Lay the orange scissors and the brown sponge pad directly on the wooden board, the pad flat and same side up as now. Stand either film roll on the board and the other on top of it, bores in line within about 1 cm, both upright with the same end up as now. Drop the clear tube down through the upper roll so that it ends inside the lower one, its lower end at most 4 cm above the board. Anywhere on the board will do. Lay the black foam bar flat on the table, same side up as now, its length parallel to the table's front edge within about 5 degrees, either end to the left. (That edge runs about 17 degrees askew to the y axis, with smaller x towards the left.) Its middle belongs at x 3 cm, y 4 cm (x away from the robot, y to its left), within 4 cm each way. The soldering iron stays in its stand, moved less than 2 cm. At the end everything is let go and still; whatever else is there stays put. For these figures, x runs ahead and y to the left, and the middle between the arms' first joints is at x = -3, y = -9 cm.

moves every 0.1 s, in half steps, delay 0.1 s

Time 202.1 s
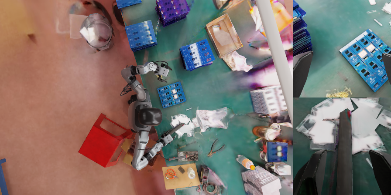C587 R529991192564557551561502421049e468938145 L521945294574560468461499408082e449932299

R493526497494496503500
R497530496495498505500
R499536496495500505500
R497540496495500507500
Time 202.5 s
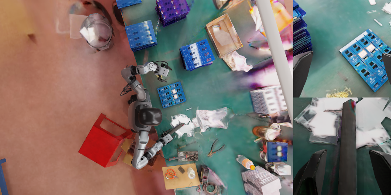C587 R528995192562559551563501422049e468941146 L521945294574560468461499408082e449932299

R495530497495500505500
R495522495
R497516496
R499510496
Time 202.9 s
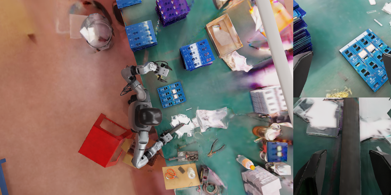C587 R527999192561561550563501422049e468945147 L521945294574560468461499408082e449932299

R500504498
R500502498498500502460
R500502498498500502460
R500502498498500502466
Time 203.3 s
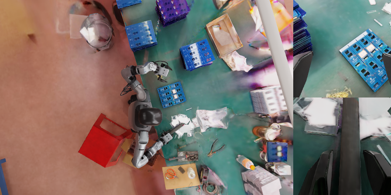C587 R528999192561562550563501422028e468945147 L521945294574560468461499408082e449932299

R500500500500498500480
R500500500500498500481
R500500500500500500482
R500500498500500500482
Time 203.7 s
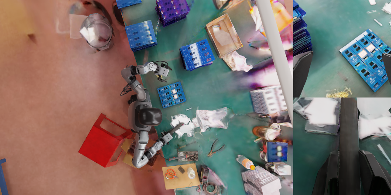C587 R527999192560562550563501422019e468945147 L521945294574560468461499408082e449932299

R500488498
R500476500
R502474502
R510472511
